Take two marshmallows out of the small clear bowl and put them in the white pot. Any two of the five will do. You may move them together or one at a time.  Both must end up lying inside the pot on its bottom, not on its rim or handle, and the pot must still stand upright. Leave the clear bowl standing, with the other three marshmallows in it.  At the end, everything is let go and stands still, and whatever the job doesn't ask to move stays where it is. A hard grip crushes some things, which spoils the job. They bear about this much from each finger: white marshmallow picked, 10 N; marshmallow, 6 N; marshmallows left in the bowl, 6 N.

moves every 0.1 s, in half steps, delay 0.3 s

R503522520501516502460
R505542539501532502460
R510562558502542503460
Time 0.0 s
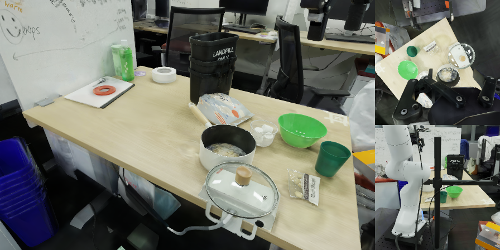C533 R561520339512599501413511451089e647442263

R513576571502544503467
R513578574502542503476
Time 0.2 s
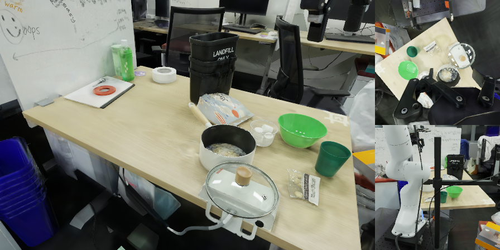C533 R561521340512599500411511455076e646442264

R513578574502540503486
R513574574504540502495
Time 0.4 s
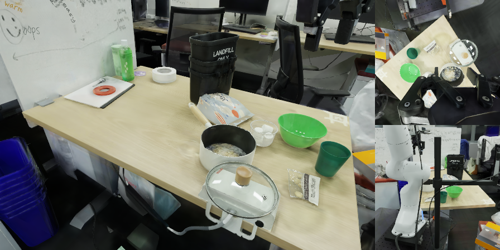C533 R562526344511599499407510465057e644441266

R513572571504540502500
R514572573506540501500
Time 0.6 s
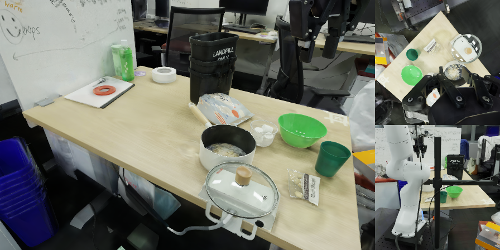C533 R563532349510599498404509474042e642441269

R515572574506540501500
R515572574506540501500
